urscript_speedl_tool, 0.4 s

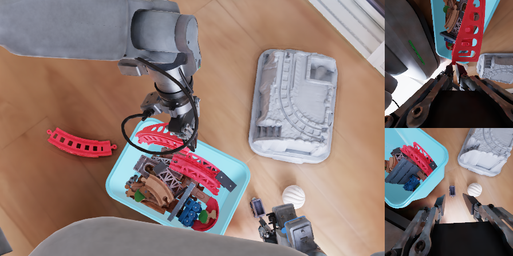R 184 1054 57, -14 89 44, 95 0 30, 44. L 1 891 191, 19 88 -45, 33 37 87, 8. Camera 1203, 0 97 25, 100 0 0

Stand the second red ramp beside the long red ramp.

speedl(in_tool([0.033, -0.049, -0.031, 0.13, -0.05, -0.27]), a=5) # right
rq_move(141) # right
speedl(in_tool([0.097, 0.015, -0.026, 0.02, -0.19, -0.25]), a=5) # left
rq_move(255) # left
